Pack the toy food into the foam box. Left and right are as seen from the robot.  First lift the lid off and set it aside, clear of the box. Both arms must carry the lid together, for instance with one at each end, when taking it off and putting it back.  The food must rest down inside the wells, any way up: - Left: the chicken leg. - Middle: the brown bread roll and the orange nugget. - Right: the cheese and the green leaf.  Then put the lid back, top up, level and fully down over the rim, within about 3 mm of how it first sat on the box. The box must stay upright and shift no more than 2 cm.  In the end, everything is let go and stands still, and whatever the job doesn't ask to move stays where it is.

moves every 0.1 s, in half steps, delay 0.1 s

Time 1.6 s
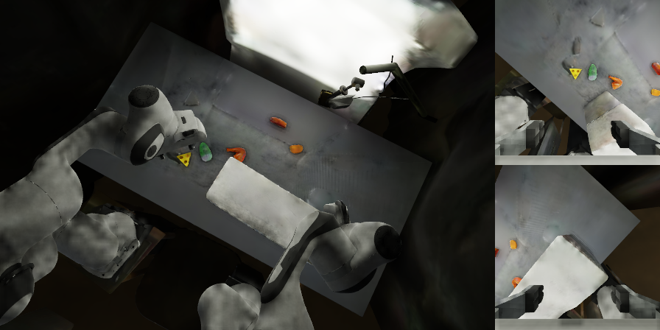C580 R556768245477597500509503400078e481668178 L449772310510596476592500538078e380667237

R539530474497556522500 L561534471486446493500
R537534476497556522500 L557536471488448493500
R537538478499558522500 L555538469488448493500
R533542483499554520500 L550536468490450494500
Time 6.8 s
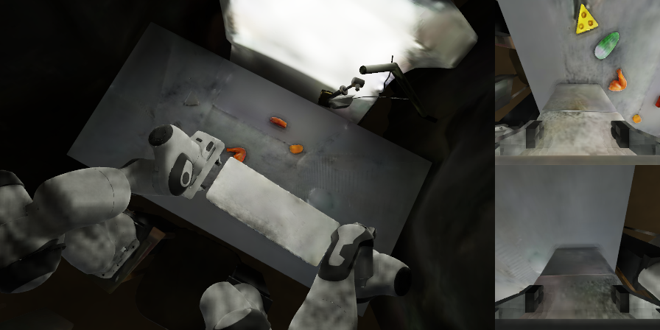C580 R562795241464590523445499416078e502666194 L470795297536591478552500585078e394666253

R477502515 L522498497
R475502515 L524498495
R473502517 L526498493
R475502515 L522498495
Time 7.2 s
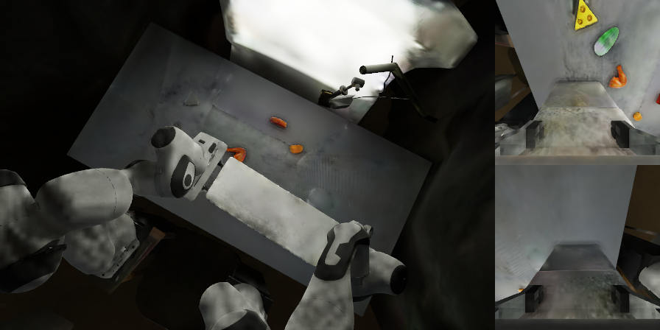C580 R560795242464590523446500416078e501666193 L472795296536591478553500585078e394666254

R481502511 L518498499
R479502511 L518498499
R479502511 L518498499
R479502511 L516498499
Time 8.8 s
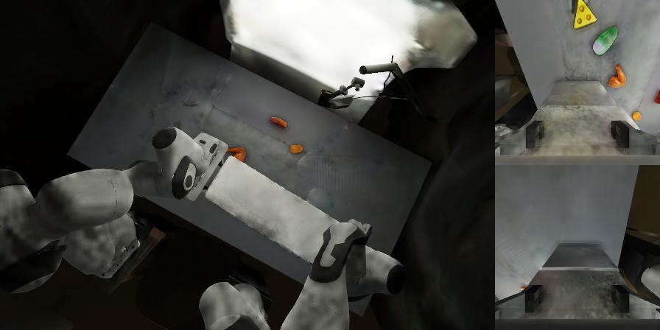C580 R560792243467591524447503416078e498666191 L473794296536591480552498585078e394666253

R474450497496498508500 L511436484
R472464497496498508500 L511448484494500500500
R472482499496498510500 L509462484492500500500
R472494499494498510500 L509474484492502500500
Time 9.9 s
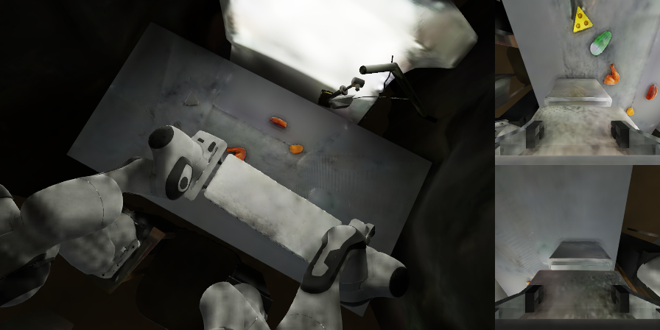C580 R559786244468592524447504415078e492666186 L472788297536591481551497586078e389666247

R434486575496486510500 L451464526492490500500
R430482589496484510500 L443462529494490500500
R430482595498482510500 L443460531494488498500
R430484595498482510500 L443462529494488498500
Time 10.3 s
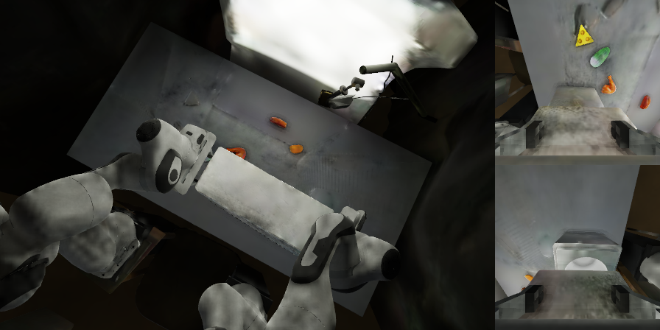C580 R553784254467592522451503413078e491666187 L462787303537591483545498589078e385666244

R430488593498482510500 L443464529494490498500
R430496593496482510500 L443468527494490498500
R430500595496482510500 L443472527494490498500
R429506597494480510500 L445474527494490498500
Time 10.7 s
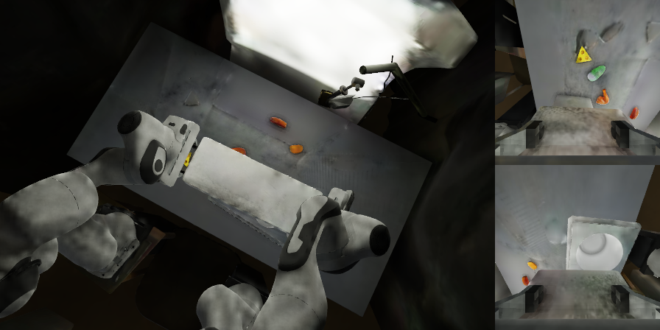C580 R546781265466592521456504410078e491666189 L453786308538591486539498592078e382667241

R429510597494480510500 L445476527494492498500
R429512599494480508500 L447476528494492496500
R429514599494480508500 L447476530496494496500
R429514599494480508500 L449476530496494496500
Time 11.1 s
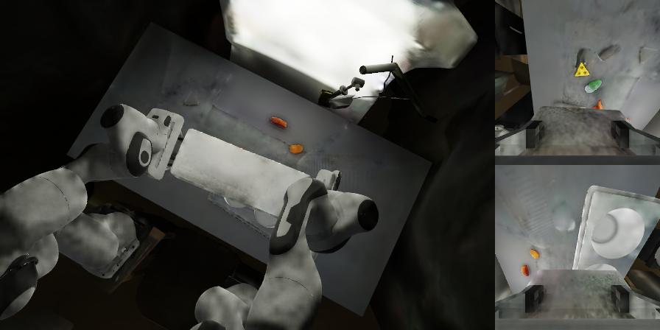C580 R538780278464592518463503407078e494666194 L442785315538592489531499595078e380667238

R427514599494480508500 L449476530496494496500
R427514601496480508500 L449476530496492496500
R427514601496480508500 L449478530496492494500e505504478
R427516601496480508500 L451478530496492494500e507504482
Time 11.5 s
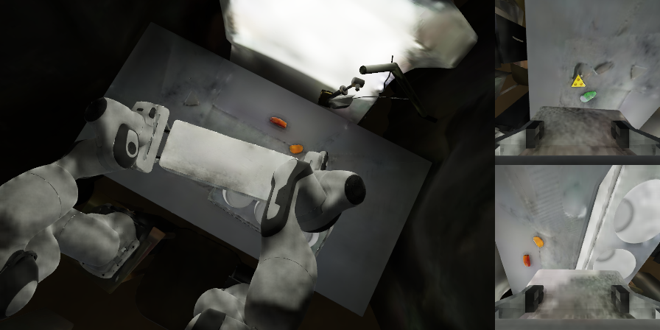C580 R531780291463592515469503405078e496666200 L432785321539592492524498597078e380667237

R425516601494478508500 L451478530496494496500
R427516603494478508500 L453478530496494496500
R427516603494480506500 L454478532494494496500
R427516603494480506500 L456478534494494494500
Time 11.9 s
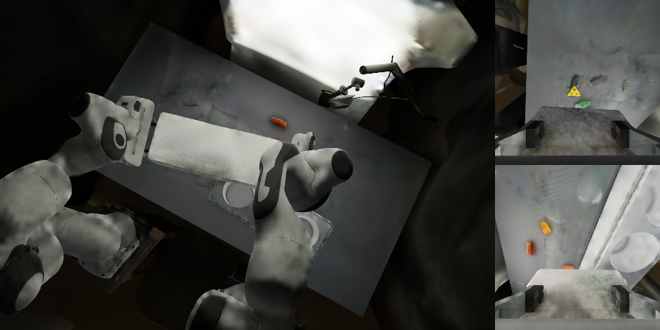C580 R524780302461591513475503403078e499667207 L424785325539592495518498598078e381667237

R427516601494480506500 L458478534494494494500
R429516601494480506500 L460480536494494494500
R429516601492480504500 L460482536492494494500
R429516601492480504500 L462484538492494494500
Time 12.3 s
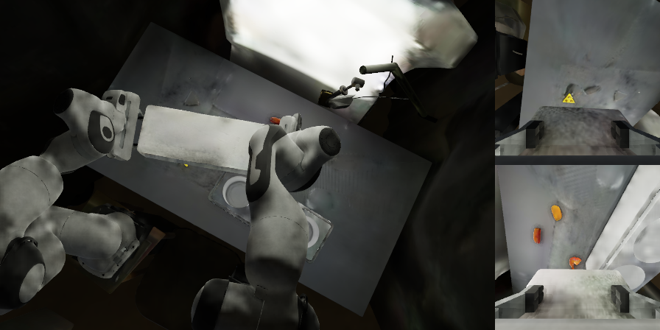C580 R515780316460591510483504402078e501669216 L414784331540592499510497599078e382667238

R427516603492480504500 L462486540492494496500
R427516603492480504500 L462486540492494496500
R427516601492480506500 L464488540492494496500
R427516599490480506500 L464488538492494494500
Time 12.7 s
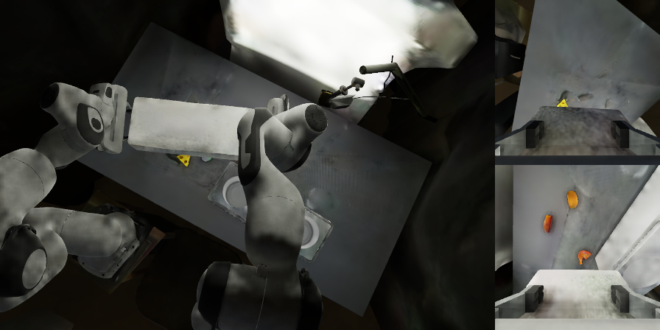C580 R508780328460591508490505401078e503673225 L405784337540592502503496600078e382666242

R425516599490480506500 L464490538492494494500
R425516599490480506500 L466490538492496494500
R425516599490480506500 L466490540492496496500
R425516599490480506500 L466490540492496496500
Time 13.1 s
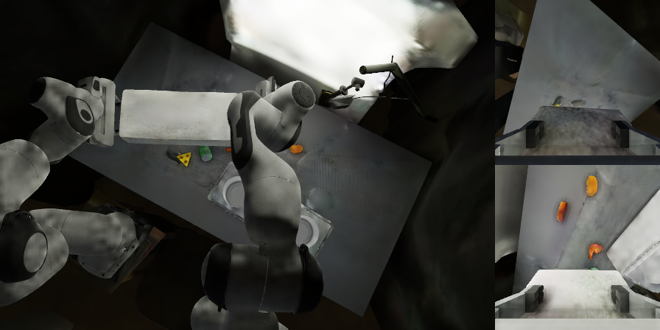C580 R501780339460591506496505400078e504677233 L399784342540591504497496600078e382666246

R425516597490480506500 L468490541492494494500
R425516597490480504500 L468490541492494494500
R425518597490480504500 L470490541492494494500
R425518597490480504500 L470490541492494494500
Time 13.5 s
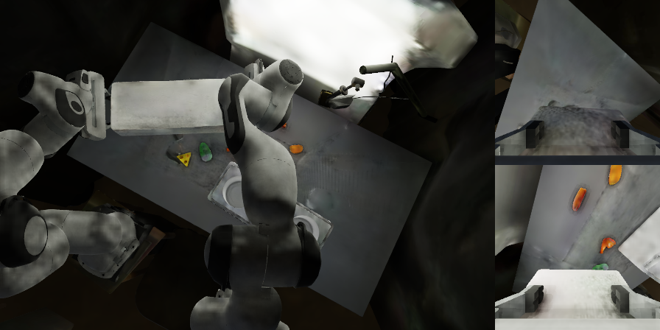C580 R493780354460591503504505400078e505684243 L390784348540591507489497599078e382666251

R427518597490480504500 L472490543492494494500
R428526595488480503500 L474496541492494494500
R430534595490480504500 L476504541494494494500
R438560581490484504500 L482528539494498494500
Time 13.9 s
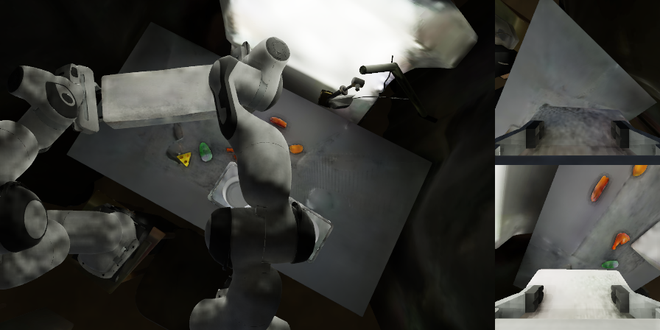C580 R486780365459591500510504401078e504692252 L384784353539591509483497599078e381666256

R447582568490488504500 L490550542494500494500
R462604546490492504500 L500572536496502494500
R473614531490494502500 L511588529496504494500
R479618521492496502500 L517596523496504496500
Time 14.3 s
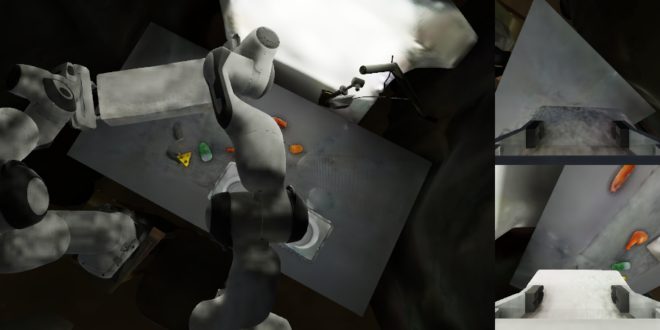C580 R480791373458591496515502401078e503703261 L379793356540591509481499598078e381667268

R483616517494496500500 L521598523498504496500
R485614517 L523598523498506496500
R487614519 L525598523500506496500
R487610519 L527592523500506496500
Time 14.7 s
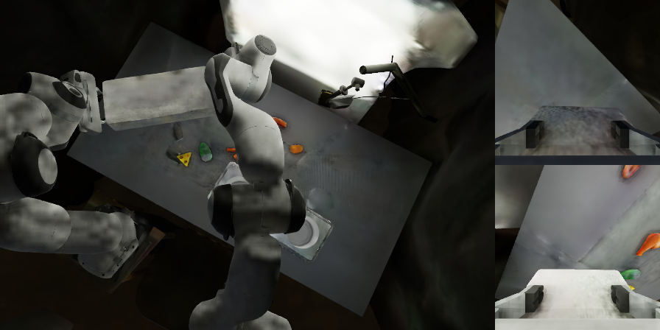C580 R480804373458591494514500401078e503711265 L378806356540591509480499598078e382670281

R487600519 L527582521500506494500
R489588518 L527568521500506494500
R489564518 L527544521500506494500
R489554516 L527534523500506494500
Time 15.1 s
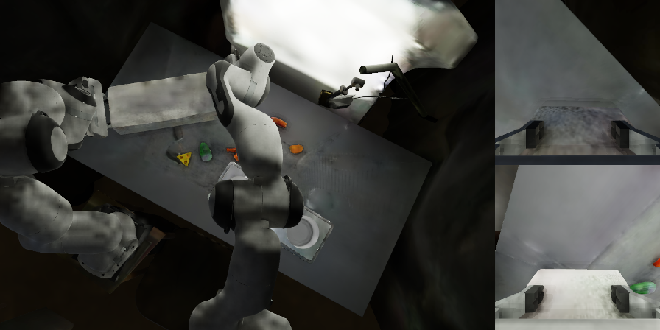C580 R479817374458590493514499401078e503718269 L378819357539592507481500598078e383676293

R489548516 L527526523502504492500
R489548514 L527524521502504492500
R489548514 L527522519502504492500
R487548511 L527520517502504492500
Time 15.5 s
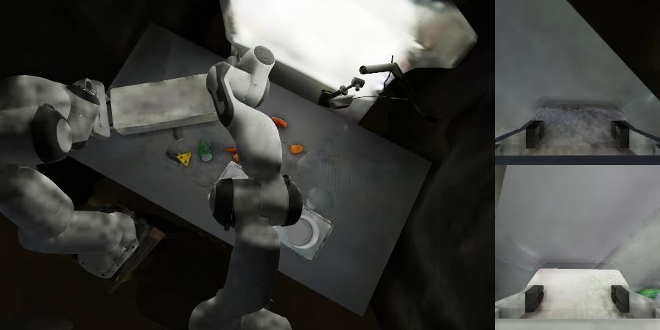C580 R480820374458590494514500401078e503721270 L378823357538592507481500598078e383679298

R487546511 L525518517502504492500
R487546511 L525516517502504492500
R487544511 L525518517502504490500
R488540509 L525516517502504490500
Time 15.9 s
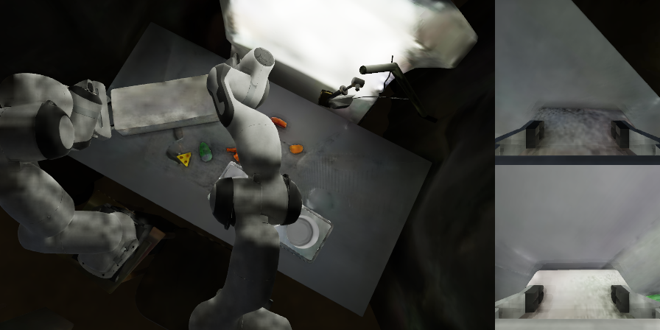C580 R480823374458591493515500401078e503723270 L379825357538592508481500598078e383680300

R488534509 L525514517500504492500
R488528509 L525510515500504492500
R488524509 L525508515500504492500
R488524509 L525506515500504492500
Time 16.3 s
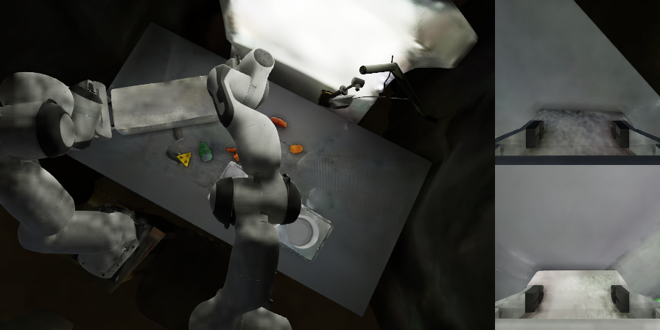C580 R480824375458591494515500401078e503724271 L378826358538592508481500598078e383681301

R488526509 L525506515500504492500
R488526509 L525506515500504492500
R488526507 L525506515500504492500
R488526507 L525506515500504492500
R513520513 L500502510500504492500
R539514516 L474496507500504492500
R561498519 L454480504500504492500
R581482520 L432462499500504492500
R592486504498504504468 L448434498500504492500
R595496488498510508468 L472406497500504490500
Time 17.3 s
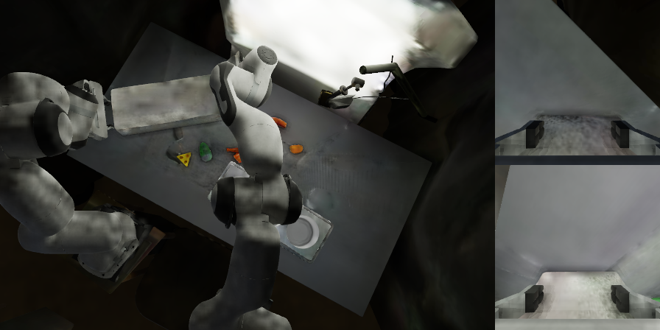C580 R485821377458591495513501401064e505724270 L372825358538592507482500598078e382680299

R585506474497514512482 L500394496500504492500
R584508456497520514500 L510414490500504492500
R585506446497526516506 L509440482500504494500
R587502438499530518500 L505466478498502494500
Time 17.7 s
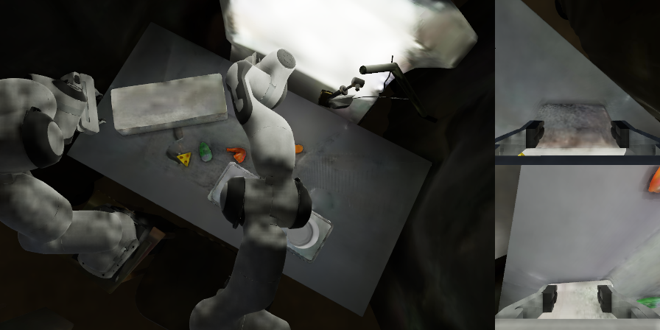C580 R495821375452588499501499400046e511721268 L372814360540591509483498598078e380676292

R589500434501532518500 L501482478496502496500
R591500430503532518500 L499488482496504496500
R591500430505532518500 L499488486496504496500
R589500430505532516500 L499486488496504496500
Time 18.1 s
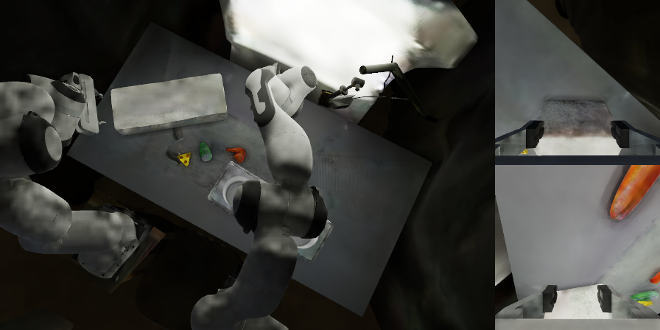C580 R505821369444583508485499401046e518716264 L373813359540591509483498598078e380674290

R587498430507532516500 L497486488496504496500
R581498434507532514500 L497486488496502496500
R573498439507528512500 L497486488498502496500
R562500447508522510500 L497486488498502496500
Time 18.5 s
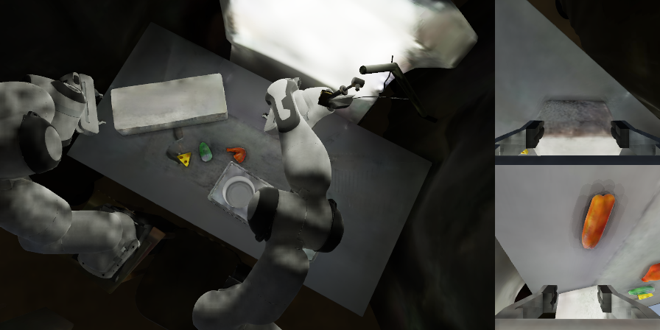C580 R516820361439577520467498406046e525710258 L373813359540591508483499598078e381674290

R544502462506514506500 L497486488498502496500
R535502470506510504500 L496486490498502496500
R533502475506508502500 L496486490498502496500
R533502477508508502500 L496486490498502496500
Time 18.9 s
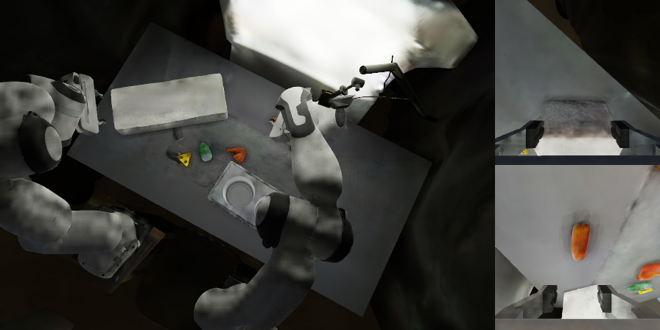C580 R522820356438574527458497409046e529707254 L373813359540591508483499598078e380674290

R535504478508508502500 L496486490498502496500
R535504478508508500500 L496486490498502496500
R535504478506506500500 L498486490
R533504479506506500500 L498488492
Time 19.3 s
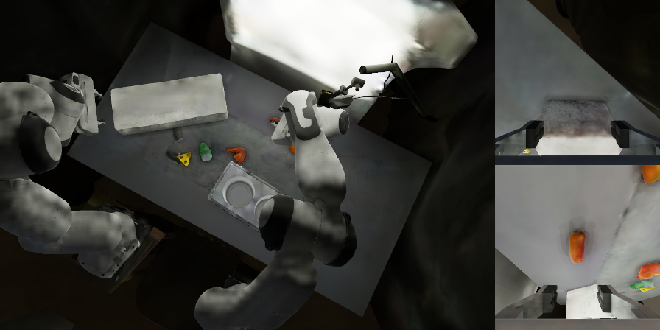C580 R524819354438572531453498412046e531706253 L372813358541591508483499599078e380674290

R531502481506504500500 L500492494
R527504485506502500500 L502494496
R523504489 L502498496
R518504491
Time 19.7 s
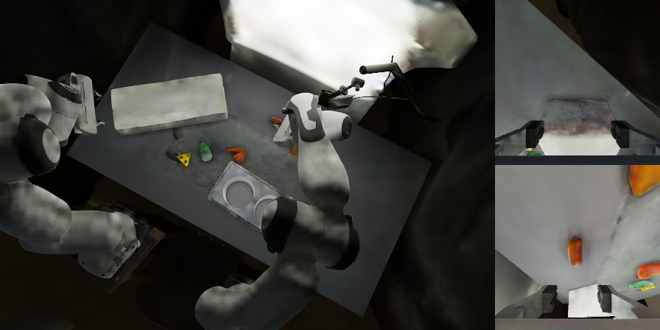C580 R526819353438571533450497413046e532705251 L372812358541591508483499599078e380674288

R516504493
R516504493
R516504493
R518506493
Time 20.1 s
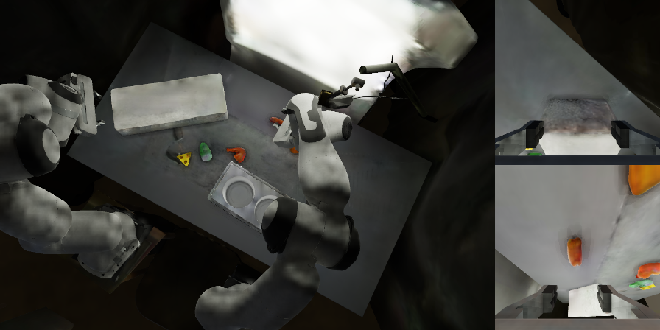C580 R526819353438571534450498413046e532705251 L372812357541591507483500599078e380673288

R516504493
R512504495
R506502498
R504502500
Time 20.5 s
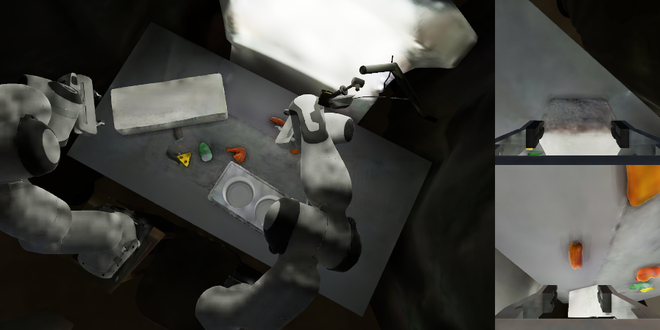C580 R528820352438571534451499413046e533705251 L372812357541591507484500599078e380673288

hold
R504502500
R504502500
R504504500
R504504500
R504502498
R504502500
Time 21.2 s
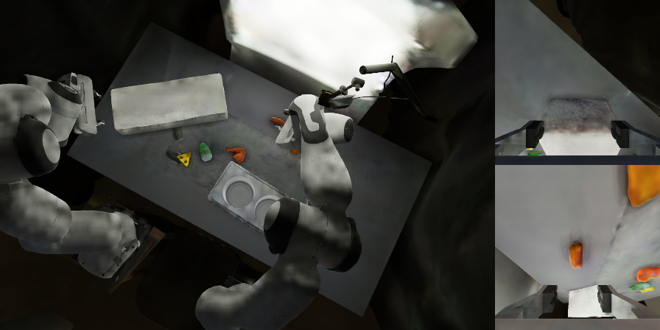C580 R528819352438571534451500413046e533705251 L372812357541591507484500599078e380673288

R504502500
R502502500
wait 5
R506522502
R510538504500496500500
R512550507
R512548509
R514546511
R511542513
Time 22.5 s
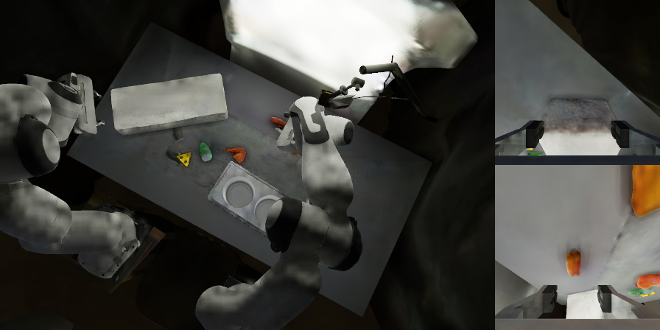C580 R529824350438571534452499412046e534707251 L372812357541591507484500599078e380673288

R511540513
R510538510
R510536510
R510534510
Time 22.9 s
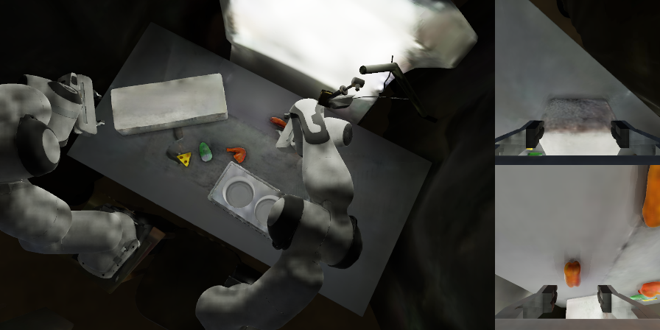C580 R529828350438571534452499412046e535710252 L372812357541591507484500599078e380673288

R509534512
R509530512
R509526512
R509520512
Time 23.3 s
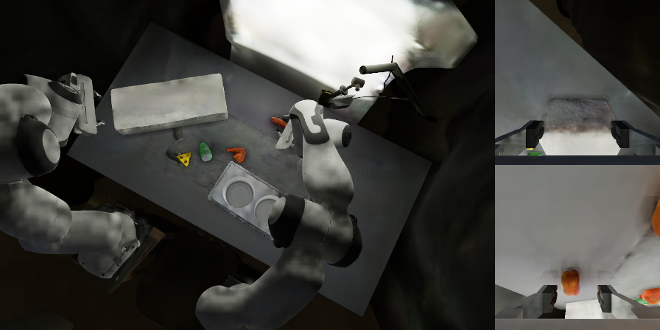C580 R529830350438571534452499412046e535711253 L372812357541591507484500599078e380673288

R509516514
R509514514
R509514514
R509514512
R509516512
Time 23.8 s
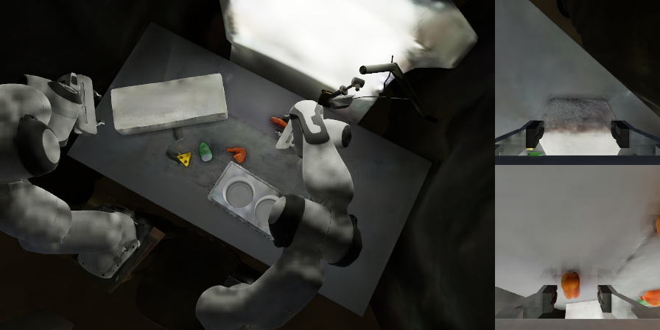C580 R529831350438571534452500412046e536712253 L372812357541591507484500599078e380673288

R508514510
R506512510
R506510508
R506510508
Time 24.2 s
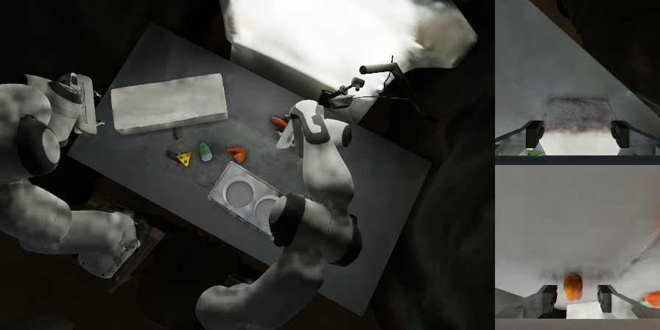C580 R529831350438570534452500412046e536712254 L372812357541591507484500599078e380673288

R504510508
R504510508
R504510508
R504510508
R504510508
R504510506
R502508504
R500504502
hold
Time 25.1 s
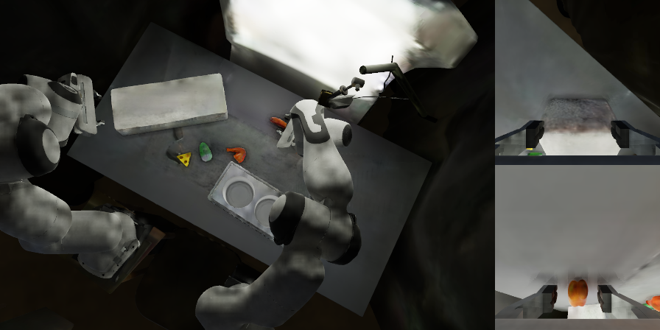C580 R530833351438571534452500412046e536714254 L372812357541591507484500599078e380673288

hold
R498496498
R498496498
R500496496
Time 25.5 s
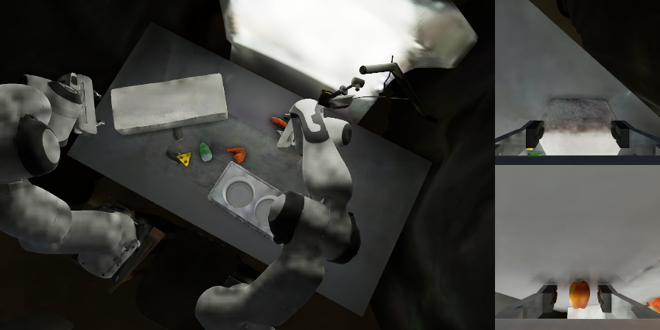C580 R530833352438571534453500412046e536714255 L372812357541591507484500599078e380673288

R500496498
R500496498498500500495
R500496498498500500495
R498496498498500502491
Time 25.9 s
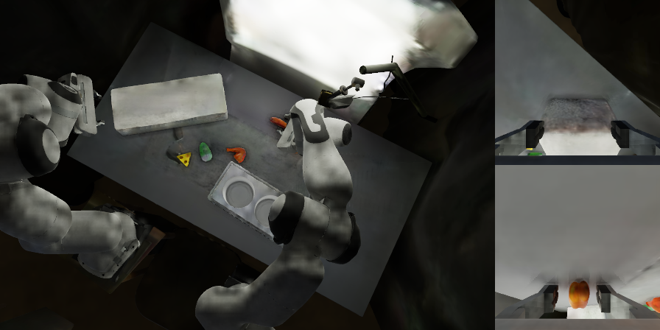C580 R530833352438571533453500412037e536714255 L372812357541591507484500599078e380673288

R498496498498500502491
R498496498498500502491
R500498498500500500491
R500498498500502500491
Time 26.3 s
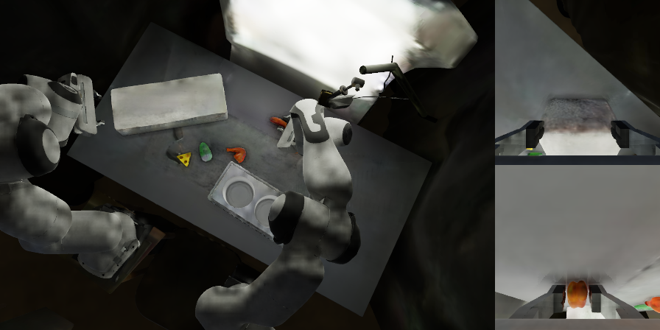C580 R530833352438571533453500411023e536714255 L372812357541591507484500599078e380673288

R500498498500502500491
R500498498500502500491
R500498498500502500495
R500498498500502500495
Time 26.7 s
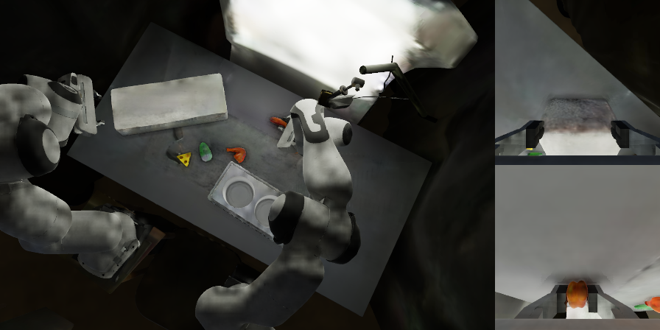C580 R530833352438571533453500411021e536714255 L372812357541591507484500599078e380673288

R500498498500502500495
R500498498500502500506
hold
hold
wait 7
